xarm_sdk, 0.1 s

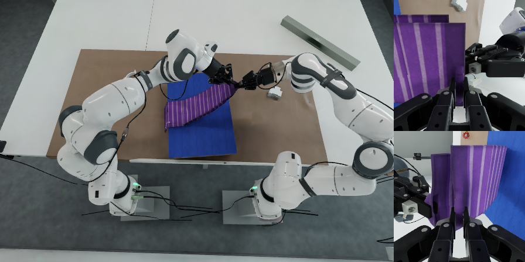R 415 -189 336, -20 93 -30, 4 -30 -95, 12. L 408 -150 372, -6 -72 -69, 8 -69 72, 12. Camera -197 -1 1182, 40 0 -92, 2 -100 1
right.set_servo_cartesian([414.6, -189.3, 336.2, -107.5, 1.0, 11.5])
right.set_gripper_position(112)
left.set_servo_cartesian([407.7, -149.8, 372.0, 133.8, 5.5, 0.7])
left.set_gripper_position(113)

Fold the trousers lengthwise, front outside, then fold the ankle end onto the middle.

right.set_servo_cartesian([417.5, -223.0, 309.7, -105.8, 1.7, 11.2])
right.set_gripper_position(1)
left.set_servo_cartesian([410.6, -181.4, 348.9, 134.2, 4.0, 0.8])
left.set_gripper_position(0)
